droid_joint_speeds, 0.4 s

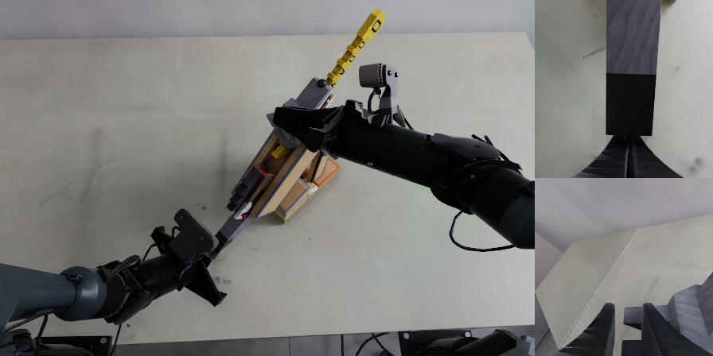R joints 21 78 -43 -74 -41 104, 299 -44 297, 48 85 -21, 54 -48 -69, 18. L joints -52 99 -15 -5 -26 -1, 187 82 24, 43 -45 -78, -72 -69 0, 0. Camera 4 0 717, 44 -3 -90, -2 -100 2

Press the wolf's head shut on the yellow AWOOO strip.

[-0.11, -0.10, 0.05, -0.14, -0.08, 0.11, 0.83, 0.00, -0.21, 0.02, 0.02, 0.21, -0.01, 1.00]
